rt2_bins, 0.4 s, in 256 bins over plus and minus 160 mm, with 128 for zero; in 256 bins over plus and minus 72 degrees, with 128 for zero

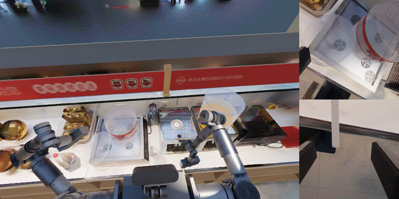R 275 -307 109, 0 -1 -100, 17 -99 1, 47. L 361 432 614, 57 3 -82, 48 -82 30, 80. Camera -79 12 1380, 69 -2 -73, -6 -100 -3

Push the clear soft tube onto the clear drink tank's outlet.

0 124 131 100 129 127 126 107 128 128 128 128 128 128 0
